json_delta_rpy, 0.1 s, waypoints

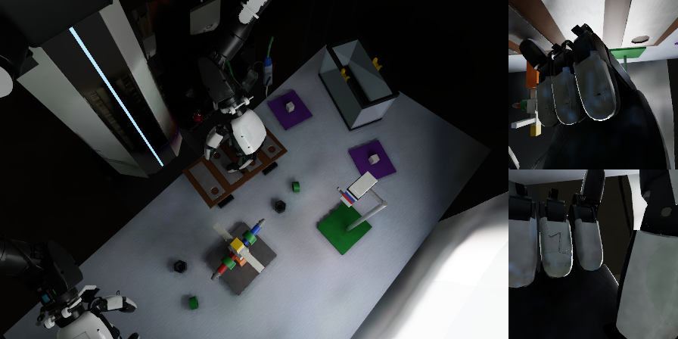R 411 -292 74, 35 69 -63, -89 45 0, 41, tips 39 101 69, 40 35 74, 23 74 8, 39 72 -5, 53 72 -17. L 249 90 107, 16 -86 -48, 84 37 -39, 43, tips 29 -106 73, 30 -38 76, 19 -74 9, 32 -73 -5, 47 -73 -20. Camera 541 -50 857, -27 23 -93, 65 76 0

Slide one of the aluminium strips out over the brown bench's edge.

{"right": {"position": {"x": -0.3, "y": 1.0, "z": -0.6}, "rotation": {"roll": -0.1, "pitch": 0.1, "yaw": 0.3}, "grip": 0.50, "thumb": {"thumb_x": 0.1, "thumb_y": -1.6, "thumb_z": -0.3}, "index": {"index_x": 0.1, "index_y": 1.7, "index_z": -0.4}}, "left": {"position": {"x": -34.7, "y": 0.5, "z": -9.9}, "rotation": {"roll": 0.8, "pitch": 2.3, "yaw": 0.0}, "grip": 0.51, "thumb": {"thumb_x": 0.2, "thumb_y": 0.9, "thumb_z": -0.2}, "index": {"index_x": 0.1, "index_y": -1.0, "index_z": -0.2}}}
